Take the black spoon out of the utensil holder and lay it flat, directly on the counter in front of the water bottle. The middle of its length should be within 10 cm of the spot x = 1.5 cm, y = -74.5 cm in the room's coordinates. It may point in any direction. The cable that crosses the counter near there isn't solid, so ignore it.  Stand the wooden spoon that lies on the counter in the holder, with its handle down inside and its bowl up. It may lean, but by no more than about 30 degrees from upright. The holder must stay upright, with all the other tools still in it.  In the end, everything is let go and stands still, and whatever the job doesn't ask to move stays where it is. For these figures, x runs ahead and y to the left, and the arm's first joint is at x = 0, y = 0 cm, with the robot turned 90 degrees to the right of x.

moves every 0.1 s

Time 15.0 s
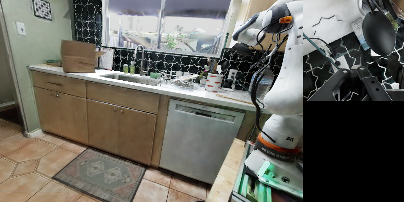C519 R680486553507570571421460547037e637448396

R484525527491488484540
R485525525490488484537
R490525524491491487528
R496524523492493489520
R502517517494496492512
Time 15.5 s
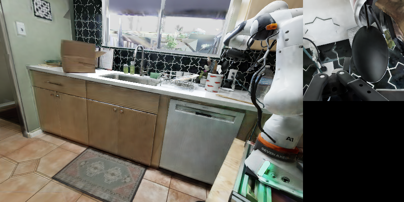C519 R673496562509574567410477538079e632453406

R506515516495498495500
R507513514496499497500
R506512513497500499500
R504510511
R503509510
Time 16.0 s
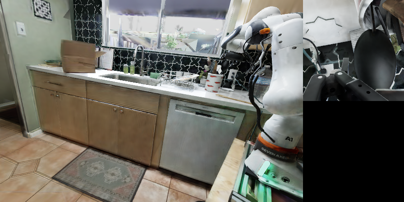C519 R674502567512575565409482537083e632457412

R503507510
R503507510
R503507510
R502507510
R502506509
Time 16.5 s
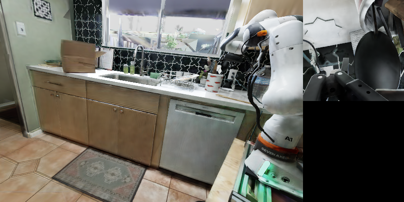C519 R675505569512575565409482538083e632458414

R502504508
R502502506
R501501504
R501500503
R501500503
R501500503
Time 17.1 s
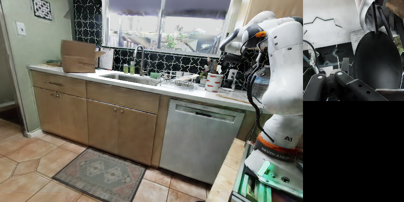C519 R675506570512575565409482538083e632459416

R501500502
hold
hold
hold
hold
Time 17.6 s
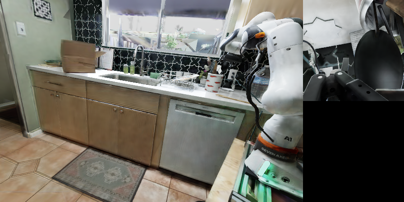C519 R675506571511576564409482537083e632460417

hold
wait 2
R499500497500499500492
R498499494500499500492
R497499491500499501494
R497499490
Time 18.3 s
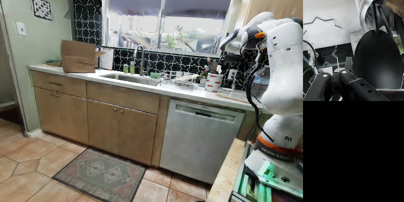C519 R675506571511576564409483537075e632460417

R497499490500499501489
R497499490500499501489
R497499490500499501489
R497499490
R497500490
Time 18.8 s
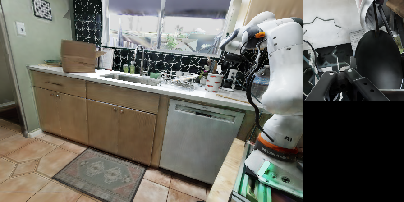C519 R675506570511576564409483537064e632460416

R497500491
R497500493
R497500496
hold
hold
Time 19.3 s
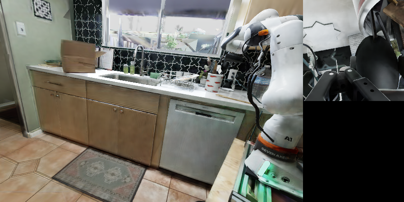C519 R674506568509577563409481536064e632458414

R502500503
R503499504500501499460
R503499503500501499460
R503499503500501499460
R503499503500501499460
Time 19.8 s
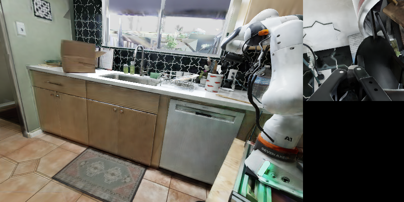C519 R674506568509577564409481536044e632458414

R503499503500501499460
R503499503500501499460
R503499503500501499460
R503499503
R503499503
R503500503
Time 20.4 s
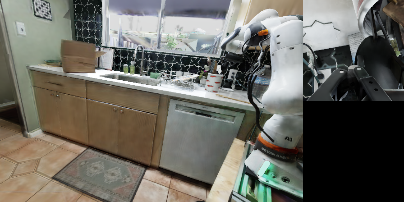C519 R674506568509576564408482536044e632458414

R503500502
R503500501
R502500500
R502499499
hold
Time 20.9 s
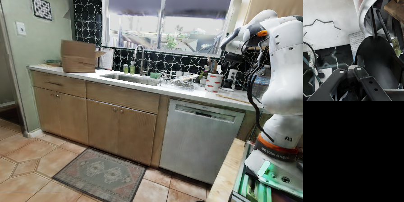C519 R674506569510576564409482536044e632459415

hold
hold
hold
hold
hold
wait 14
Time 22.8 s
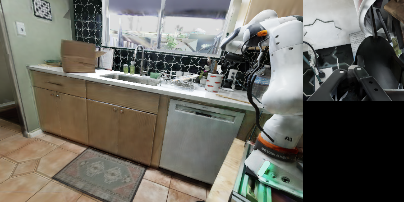C519 R674505569511576564409482537044e632459415

hold
hold
R498494499
R498487500498500499490
R499473499
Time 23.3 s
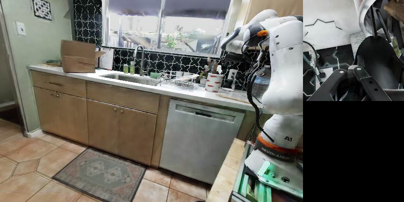C519 R675504568511577563409483537044e632458414

R501461498
R502451497
R502447496
R502446494503499500490
R502446493504499500490
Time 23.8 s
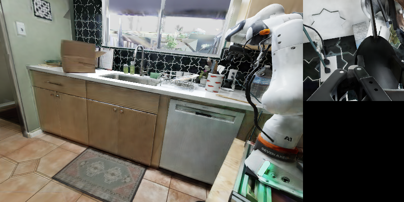C519 R678488565512577563409484537044e634456412

R502446488506499501490
R502445484507499501490
R502443479508499502490
R501444475509498502490
R499452476508498502490
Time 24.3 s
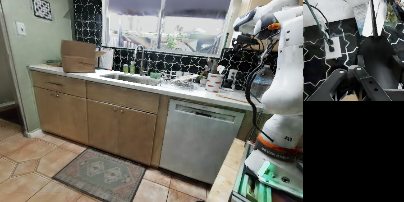C519 R683467558512571569409480537044e637452404

R497460478507497502490
R491476487505497501490
R486489495504497501490
R483498502502497500490
R483500506502497500490
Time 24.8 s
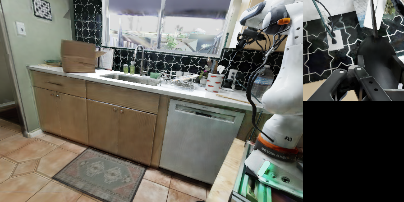C519 R686459552512569571410478536044e638448397

R484499507503497500490
R486497507503497500490
R489496506503498500490
R493496504502498500490
R497497502
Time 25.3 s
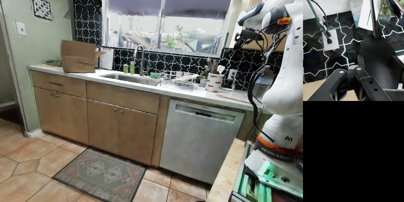C519 R682459553511568572409478534044e638448397

R499498501
hold
hold
hold
hold
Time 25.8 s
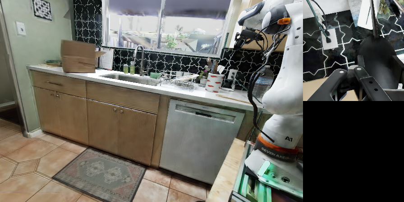C519 R682459553510567573409477534044e638448397

hold
hold
hold
R504501491498498498490
R507501482495495496490
R513502469491492494490
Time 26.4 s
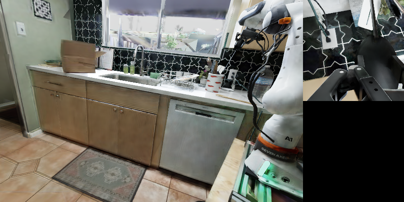C519 R682459553510568573408479532044e638448397

R517503457488489492490
R516503459488490493490
R518509460486489491490
R519517462484487488490
R522528468482486486490
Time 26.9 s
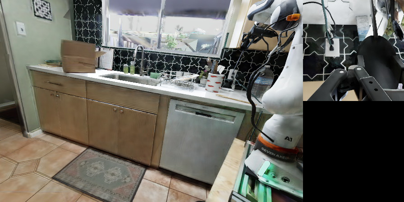C519 R688460541506575565402491519044e641446391

R524536473481485485490
R525539478481485485490
R527541481480485484490
R528541483480486484490
R529540484480486483490
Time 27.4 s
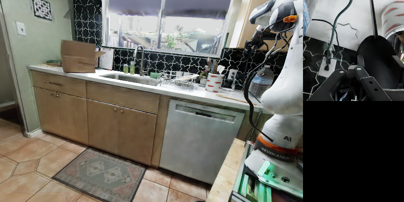C519 R695475532506587549401510495044e642447393

R530539484480486483490
R531537484481486483490
R532536483481486483490
R532536483480486483490
R531537482480486484490
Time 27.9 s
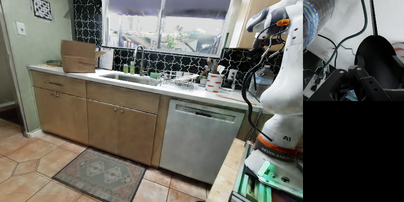C519 R703490527514594532408524470044e641449398

R531537482480486484490
R532537481480486484490
R532536480480486484490
R532536480481486484490
R531535481481486484490
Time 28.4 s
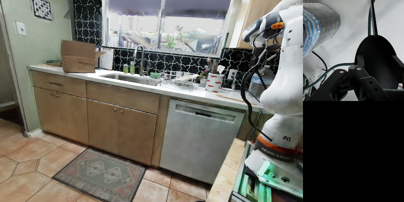C519 R710503521525595517420530448044e641450402

R532534482482485483490
R532534484483485483490
R531534485483485483490
R530534486483485483490
R529533487483484483490
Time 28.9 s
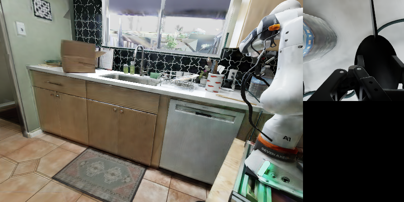C519 R719520514540592501441527424044e640452405

R530533487484484483490
R530533487484484483490
R530532486484484484490
R529534487484484484490
R528535489484484484490
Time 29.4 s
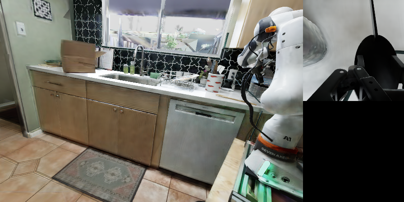C519 R726533509554584494461519410044e639453407

R525538495485485484490
R521540500486486485490
R517534504488488487490
R515533507489489487490
R514530509491490488490
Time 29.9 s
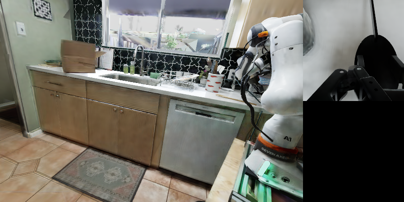C519 R730551507567574491481505402044e636458414

R514527510492491489490
R513518508495494491490
R513514507497496492490
R512511506498498493490
R512509505499499494490
